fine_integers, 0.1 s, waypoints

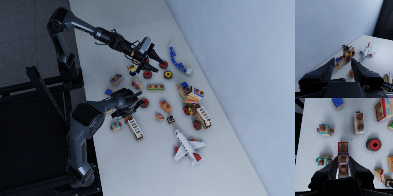R 243 -32 66, -6 26 -96, 97 24 0, 30. L 424 53 278, 75 -57 -35, -65 -74 -17, 48. Camera 180 -662 1129, 15 54 -83, 97 -26 0
24272,-3204,6584,-18039,-23014,-2474,3040,42365,5328,27769,21750,-9672,16156,4808

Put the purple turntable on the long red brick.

24419,-2937,7000,-18076,-22888,-2782,1990,42386,5317,27697,21795,-9669,16178,4814
